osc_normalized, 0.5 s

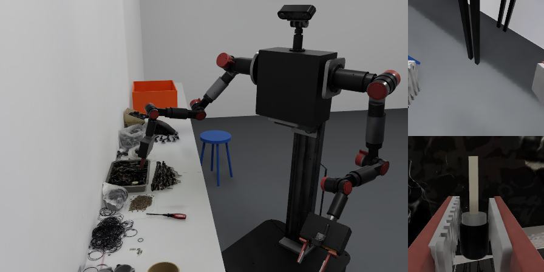R 431 -643 72, 15 -21 -97, -80 -60 0, 17. L 548 396 81, 75 2 -67, 0 -100 -2, 70. Base. Camera 1478 795 872, -68 -64 -34, -69 73 0

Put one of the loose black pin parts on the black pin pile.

[-0.018, 0.056, 0.176, 0.000, -0.004, 0.000, 1.00, 0.000, 0.000, 0.000, 0.000, 0.000, 0.000, -1.00, 0.000, 0.000, 0.000]
